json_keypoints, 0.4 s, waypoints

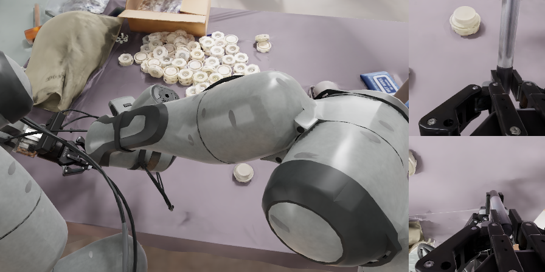R 360 358 143, -2 58 -81, -100 -4 0, 18. L 357 421 67, 3 -80 -59, -100 -4 0, 18. Camera -9 29 857, 55 8 -83, 14 -99 0
{"right": {"points": [361.8, 288.5, 240.5, 378.5, 358.7, 142.8, 340.9, 357.4, 142.7]}, "left": {"points": [353.0, 517.8, 138.4, 338.2, 420.5, 67.3, 376.0, 422.1, 67.3]}}

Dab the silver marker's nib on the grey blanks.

{"right": {"points": [361.7, 282.2, 248.5, 369.5, 351.9, 150.7, 349.4, 351.2, 150.6]}, "left": {"points": [353.7, 512.0, 142.9, 346.9, 413.2, 74.4, 366.9, 413.9, 74.3]}}
